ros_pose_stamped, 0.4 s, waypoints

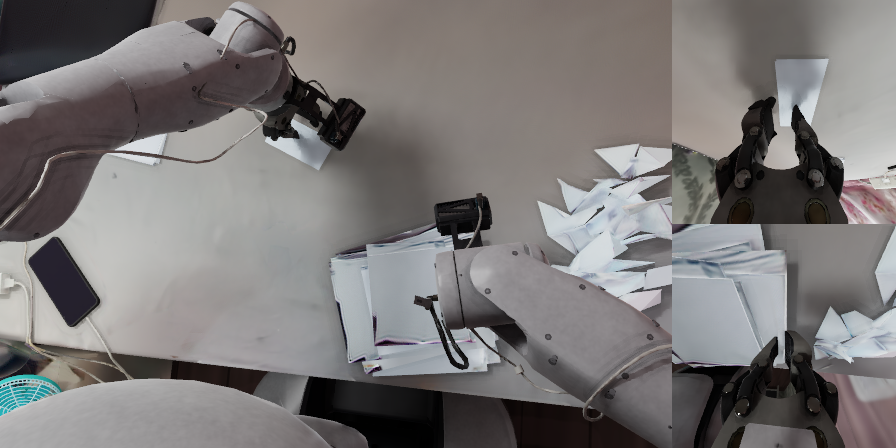R 227 -200 37, 0 0 -100, 22 -98 0, 9. L 475 100 20, -1 0 -100, -90 44 1, 20. Camera 194 -182 856, 14 24 -96, 9 -97 -23
right_pose: {position: {x: 0.2273, y: -0.2002, z: 0.0365}, orientation: {x: -0.994, y: -0.111, z: 0.000, w: 0.001}}
right_gripper: {position: 0.0088}
left_pose: {position: {x: 0.4748, y: 0.1001, z: 0.0202}, orientation: {x: 0.530, y: -0.848, z: -0.001, w: 0.003}}
left_gripper: {position: 0.0201}

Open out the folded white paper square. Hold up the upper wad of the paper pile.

right_pose: {position: {x: 0.2272, y: -0.2002, z: 0.0362}, orientation: {x: -0.994, y: -0.111, z: 0.000, w: 0.000}}
right_gripper: {position: 0.0000}
left_pose: {position: {x: 0.4749, y: 0.0998, z: 0.0203}, orientation: {x: 0.530, y: -0.848, z: -0.001, w: 0.003}}
left_gripper: {position: 0.0000}
